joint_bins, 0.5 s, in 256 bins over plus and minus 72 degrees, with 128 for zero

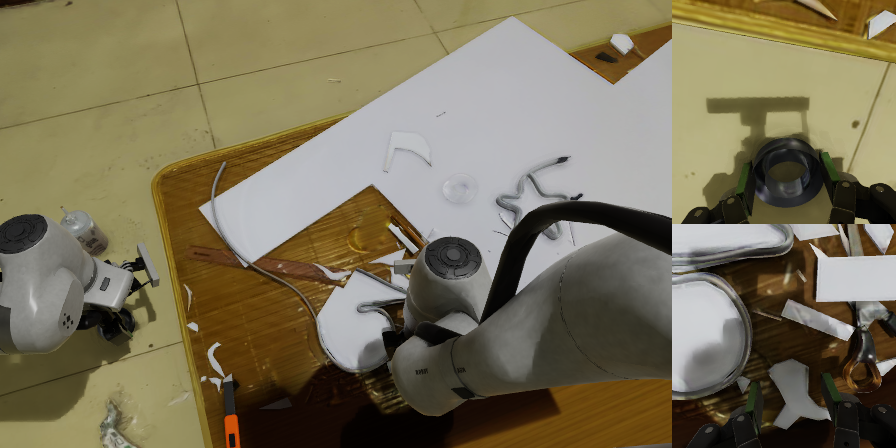R joints -15 -3 41 -167 12 162 24, 294 -149 31, -6 0 -100, -14 -99 0, 57. L joints -127 -29 140 -132 36 149 56, 509 367 15, 0 -1 -100, -94 -34 0, 63. Camera 80 67 936, 49 -14 -86, -28 -96 0

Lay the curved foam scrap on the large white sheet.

128 128 128 128 128 128 128 164 128 128 128 128 128 128 128 67
